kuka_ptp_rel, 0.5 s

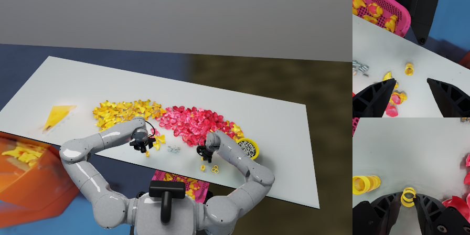R joints -27 -38 7 -89 3 22 68, 413 -207 35, -3 17 -98, 98 17 0, 23. L joints -13 -42 24 -103 2 -22 -73, 397 172 152, 0 0 -100, -25 97 0, 49. Camera -116 -28 1301, 55 1 -84, 6 -100 2

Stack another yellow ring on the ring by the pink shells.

R: PTP_REL {A1 -0.88, A2 -0.69, A3 -0.31, A4 1.21, A5 -0.16, A6 -0.62, A7 -1.10}
R: GRIP(13.4)
L: GRIP(50.5)
